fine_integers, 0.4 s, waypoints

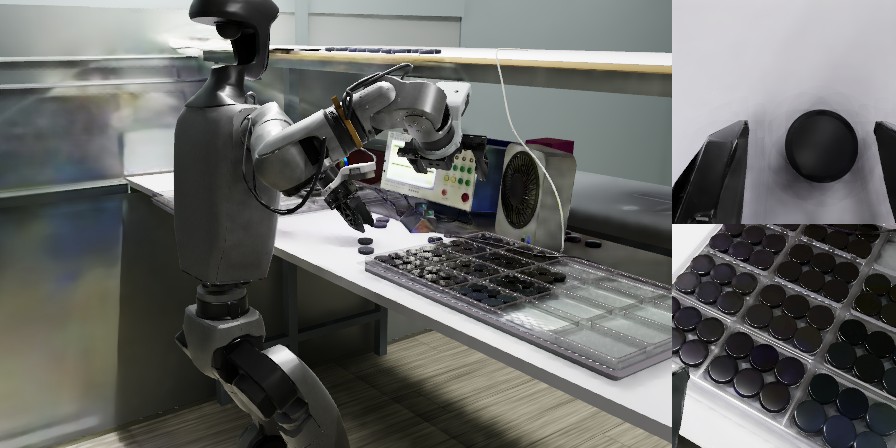R 162 -352 208, 70 37 -61, 46 -89 -2, 82. L 283 4 36, 34 -57 -74, -85 -52 0, 45. Camera -549 -1061 390, 56 79 -25, 81 -58 0
16232,-35186,20832,-25621,-6068,-12562,8180,28329,399,3637,23041,-12947,8794,4455

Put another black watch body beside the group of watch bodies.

16239,-35172,20847,-25617,-6079,-12565,8180,27752,108,795,23006,-13004,8600,4538
